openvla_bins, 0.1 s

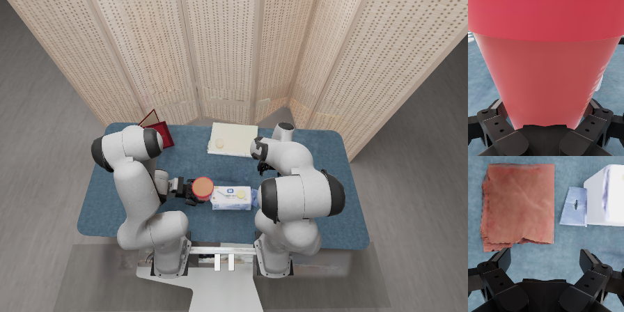R 187 96 1238, -10 68 73, -99 -3 -11, 84. L -163 205 1303, 93 17 33, 2 87 -50, 85. Camera 1264, 2 -48 -88

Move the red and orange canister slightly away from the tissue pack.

128 128 128 127 128 128 255 128 128 128 128 128 128 243
